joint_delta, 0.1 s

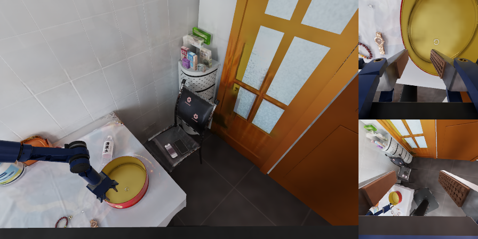R joints 98 -44 -148 -57 -145 -83, 247 -510 760, 55 0 -84, -54 -76 -36, 75. L joints 45 52 -81 117 -41 63, 312 348 135, 3 -2 -100, 81 -58 4, 42. Torso joints 387. Base. Camera 26 1 1013, 66 1 -75, 0 -100 -1

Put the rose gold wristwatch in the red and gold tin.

L508425397525485491501 B500500500
